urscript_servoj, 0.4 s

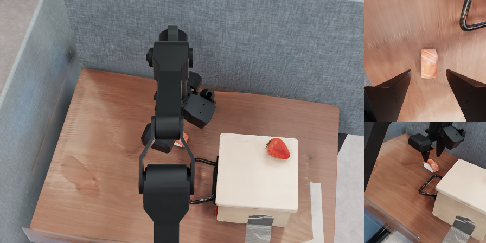R joints 9 127 109 -72 0 110, 425 71 51, 0 1 -100, -98 19 0, 58. Camera -189 -60 1107, 51 9 -86, 17 -98 0
servoj([0.1600, 2.2152, 1.8988, -1.2527, -0.0073, 1.9246])
rq_move(83)

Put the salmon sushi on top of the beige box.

servoj([0.1558, 2.2144, 1.8795, -1.2314, -0.0069, 1.9209])
rq_move(82)
